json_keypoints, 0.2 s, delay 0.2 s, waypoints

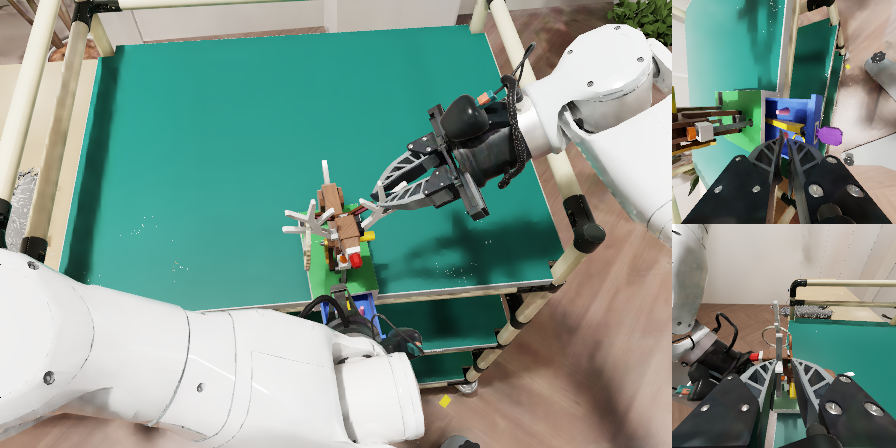R 511 -79 240, -12 86 -50, 99 13 -2, 19. L 430 -28 49, 58 1 -81, -81 -12 -58, 6. Camera 179 6 746, 51 -5 -86, -9 -100 1
{"right": {"points": [525.6, -181.6, 299.7, 491.9, -81.0, 240.3, 530.6, -76.1, 239.6]}, "left": {"points": [360.4, -28.4, 146.6, 419.9, -29.1, 41.6, 440.8, -26.0, 56.7]}}

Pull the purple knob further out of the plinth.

{"right": {"points": [525.0, -181.5, 299.9, 492.2, -80.9, 240.2, 530.3, -76.0, 239.9]}, "left": {"points": [361.1, -30.8, 138.9, 419.5, -33.6, 33.3, 440.4, -28.9, 47.9]}}
